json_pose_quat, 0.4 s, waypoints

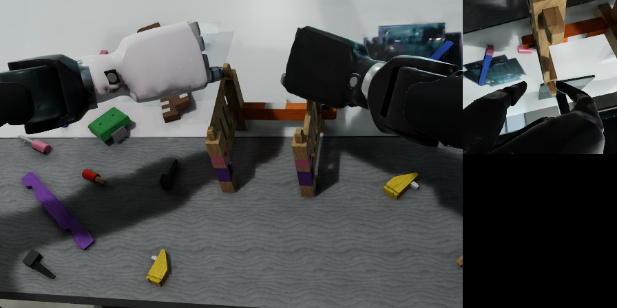R 538 -87 123, 68 7 -73, 11 97 20, 34, tips 2 87 173, 5 143 186, -7 91 119, -28 92 121, -46 95 119. L 521 60 165, 64 -3 -77, 8 -99 11, 33, tips 14 101 164, 16 158 170, 22 103 108, 41 105 108, 58 110 105. Camera -27 -184 720, 58 25 -77, 16 -97 -19
{"right": {"position": [0.538, -0.087, 0.123], "rotation": [0.360, 0.090, 0.926, 0.073], "gripper": 0.034, "thumb": [0.002, 0.087, 0.173], "index": [0.005, 0.143, 0.186], "middle": [-0.007, 0.091, 0.119], "ring": [-0.028, 0.092, 0.121], "little": [-0.046, 0.095, 0.119]}, "left": {"position": [0.521, 0.060, 0.165], "rotation": [0.036, 0.939, 0.057, 0.338], "gripper": 0.033, "thumb": [0.014, 0.101, 0.164], "index": [0.016, 0.158, 0.170], "middle": [0.022, 0.103, 0.108], "ring": [0.041, 0.105, 0.108], "little": [0.058, 0.110, 0.105]}}

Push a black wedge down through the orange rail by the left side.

{"right": {"position": [0.532, -0.109, 0.129], "rotation": [0.338, 0.158, 0.920, 0.124], "gripper": 0.040}, "left": {"position": [0.482, 0.093, 0.147], "rotation": [0.028, 0.913, 0.020, 0.407], "gripper": 0.030, "thumb": [0.014, 0.102, 0.164], "index": [0.016, 0.159, 0.170]}}
